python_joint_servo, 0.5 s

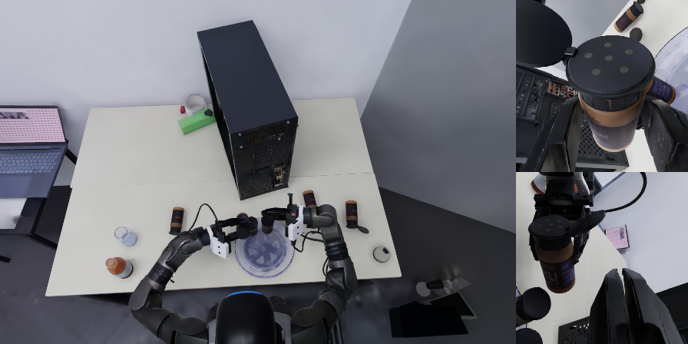R joints -48 -46 11 16 26 -32 70, 317 -59 250, 17 98 -12, 57 0 82, 0. L joints -44 57 -37 -3 -11 -23 -34, 307 15 173, 31 -92 -25, -58 3 -81, 41. Camera -9 -25 1117, 47 -2 -88, -6 -100 -1
right.servo_j([-0.843, -0.800, 0.195, 0.273, 0.446, -0.557, 1.228])
right.gripper.move(0.000)
left.servo_j([-0.774, 0.993, -0.640, -0.059, -0.188, -0.403, -0.600])
left.gripper.move(0.041)

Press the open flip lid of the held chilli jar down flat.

right.servo_j([-0.843, -0.800, 0.195, 0.271, 0.446, -0.556, 1.228])
left.servo_j([-0.770, 0.989, -0.616, -0.060, -0.204, -0.414, -0.597])
left.gripper.move(0.000)
